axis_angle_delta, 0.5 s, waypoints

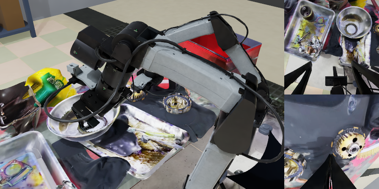R 435 -121 54, 19 -2 -98, 98 -1 19, 2. L 275 357 309, 45 1 -89, 2 -100 0, 98. Camera -112 740 741, 46 -68 -57, -83 -55 0

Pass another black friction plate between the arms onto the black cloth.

right position: 1.7 0.6 -3.5; rotation: 0.26 -0.27 -0.93 4.2; gripper: 0.1
left position: 0.0 0.0 0.0
